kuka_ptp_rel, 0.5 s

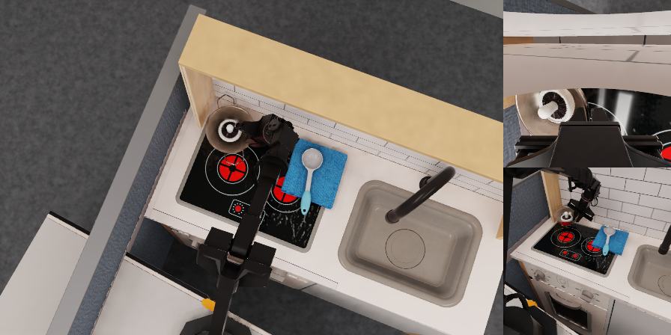R joints 9 37 -6 32 62 -12, 395 131 47, -5 41 -91, 10 -91 -41, 6. Camera 116 -15 1270, 18 9 -98, 47 -88 0

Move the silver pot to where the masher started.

PTP_REL {A1 0.06, A2 -5.69, A3 9.83, A4 -0.09, A5 2.29, A6 -14.66}
GRIP(0.0)
